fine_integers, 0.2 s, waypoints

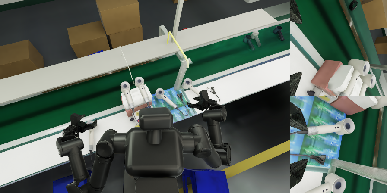R 408 -332 231, 58 39 -72, 56 -83 0, 63. L 269 445 267, 75 -30 -59, -38 -93 -1, 95. Camera -155 32 1355, 48 1 -88, -1 -100 -1
40812,-33198,23115,-26023,-8005,-10599,6284,26919,44458,26695,26104,-5206,13273,9460

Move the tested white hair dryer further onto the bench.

37726,-38247,25169,-26540,-6694,-11117,6412,26919,44458,26695,26104,-5206,13273,9460
